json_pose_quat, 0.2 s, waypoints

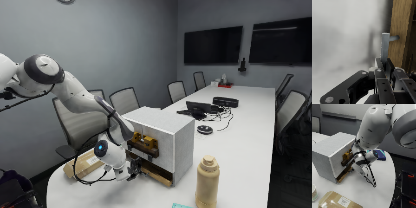R 610 -128 35, 60 -7 -80, 79 -10 60, 11. Camera 64 -586 664, 81 50 -30, 51 -86 -3
{"arm": {"position": [0.610, -0.128, 0.035], "rotation": [0.236, 0.712, 0.627, 0.210], "gripper": 0.011}}

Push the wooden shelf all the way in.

{"arm": {"position": [0.624, -0.130, 0.034], "rotation": [0.246, 0.709, 0.625, 0.215], "gripper": 0.000}}
